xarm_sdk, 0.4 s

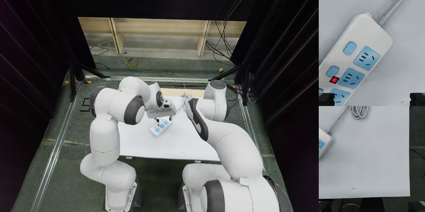R 321 -232 295, -5 0 -100, -2 -100 0, 78. L 412 -6 94, -40 -31 -86, 0 -94 34, 78. Camera -187 -14 1182, 55 4 -84, 6 -100 0
right.set_servo_cartesian([320.8, -232.0, 295.0, -179.8, 2.6, -1.1])
right.set_gripper_position(850)
left.set_servo_cartesian([412.5, -5.6, 93.8, 158.4, 22.1, -8.2])
left.set_gripper_position(850)

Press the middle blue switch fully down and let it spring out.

left.set_servo_cartesian([414.5, -11.4, 86.3, 157.2, 22.1, -8.9])
